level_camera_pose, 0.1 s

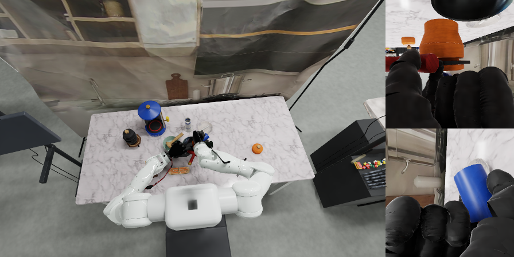R 45 1179 579, 54 76 37, 57 0 -82, 34, tips -2 -135 202, -9 -170 190, -12 -132 120, 20 -127 119, 24 -145 107. L -48 1224 502, 79 61 -6, 37 -40 84, 20, tips -10 141 207, -4 164 191, -15 134 118, 3 130 109, 11 131 104. Camera 1367, -2 88 48, 100 3 0
R511795395554576537557500418034t500500500i500500500m500500500r500500500l500500500 L488806376579561494537460584020t500500500i500500500m500500500r500500500l500500500

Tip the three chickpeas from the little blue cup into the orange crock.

R514794397536590524557500418000t499499500 L488806375579561494537460584000t499500500i500501500
